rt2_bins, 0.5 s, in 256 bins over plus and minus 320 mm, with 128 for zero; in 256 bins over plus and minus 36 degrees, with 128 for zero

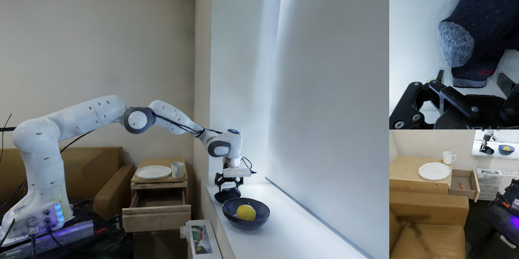R 699 -374 249, 13 14 -98, -67 74 2, 90. Camera -190 -855 713, 77 62 -13, 63 -78 1

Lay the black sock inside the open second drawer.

0 129 128 128 127 128 128 0
